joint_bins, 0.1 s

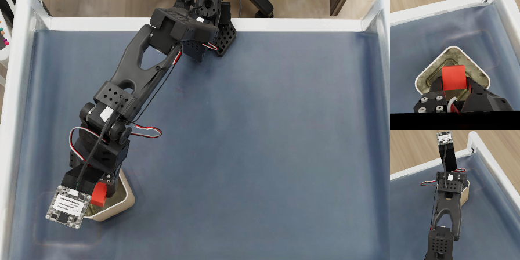R joints 28 33 -37 66 107, 285 -144 71, 41 -22 -89, -26 -96 12, 27. Camera 361 11 713, -26 -2 -96, -8 100 0

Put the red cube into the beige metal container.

128 135 122 128 128 0
